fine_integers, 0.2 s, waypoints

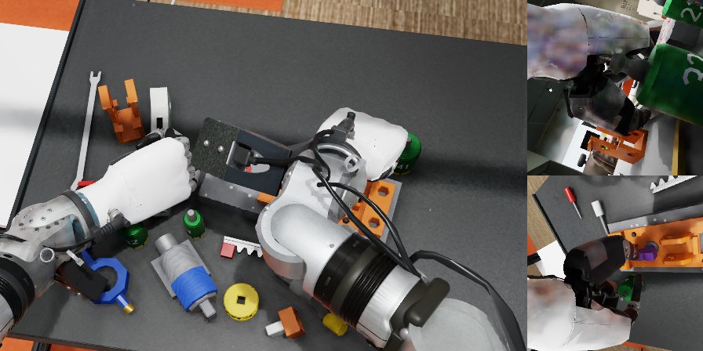R 402 -69 95, 0 2 -100, 96 -28 -1, 23, tips 11 86 182, 0 123 182, -11 82 116, -28 85 117, -46 87 119. L 425 146 17, 73 16 -66, -22 97 -1, 21, tips 6 -82 183, -4 -122 179, -16 -84 118, -33 -83 117, -51 -87 118. Camera 93 -33 765, 40 6 -91, 14 -99 0
40212,-6911,9538,-25023,-18738,-97,2293,1053,8556,18208,-24,12347,18182,-1069,8224,11621,-2805,8462,11690,-4596,8692,11882,42528,14579,1710,-2598,22804,1104,2080,615,-8231,18335,-413,-12205,17913,-1564,-8356,11801,-3297,-8312,11656,-5077,-8674,11768

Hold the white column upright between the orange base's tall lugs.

40207,-6907,9533,-25024,-18721,-109,3094,1053,8561,18206,-24,12337,18179,-1069,8224,11621,-2805,8462,11690,-4596,8692,11882,42439,14811,1602,-2559,22872,1209,0,615,-8231,18335,-413,-12205,17913,-1563,-8358,11792,-3297,-8312,11655,-5077,-8674,11768
